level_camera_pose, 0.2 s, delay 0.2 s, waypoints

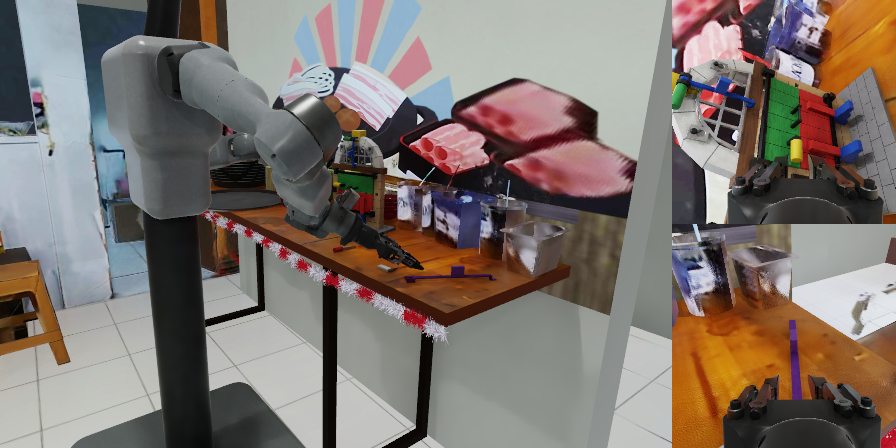R 198 357 1001, 86 50 8, 8 1 -100, 35. L -32 237 1500, 92 39 10, -33 86 -39, 25. Camera 399, 0 25 97, 100 -1 0
R549589500586550508508501400035 L492559625592539510467586461025

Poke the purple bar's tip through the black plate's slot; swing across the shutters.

R550590500587550507508501400036 L492559625592539510468586462025
